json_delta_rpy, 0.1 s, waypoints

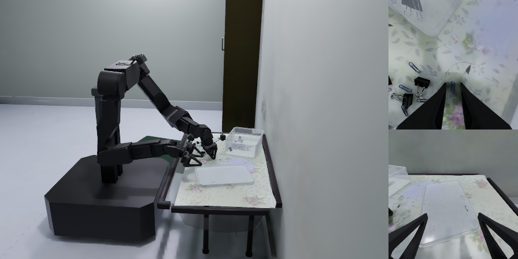R 438 -217 105, 93 1 -37, 2 -100 1, 99. L 483 28 13, 27 13 -95, 42 -91 0, 27. Camera 598 -1754 828, -12 93 -34, 99 12 0

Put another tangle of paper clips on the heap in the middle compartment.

{"right": {"position": {"x": -0.7, "y": -0.5, "z": -2.8}}, "left": {"position": {"x": -1.7, "y": -0.9, "z": -4.9}, "rotation": {"roll": 0.1, "pitch": 0.1, "yaw": 0.2}, "grip": 0.22}}
